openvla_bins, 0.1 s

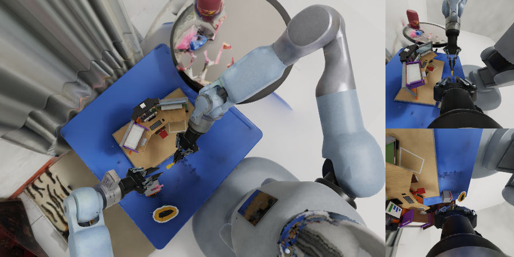R -62 119 1111, -43 70 57, 64 69 -35, 6. L -117 149 1065, 63 -21 75, 64 68 -35, 20. Camera 1304, 0 -15 -99

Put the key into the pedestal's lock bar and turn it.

128 128 128 128 128 128 0 131 126 132 128 128 128 46
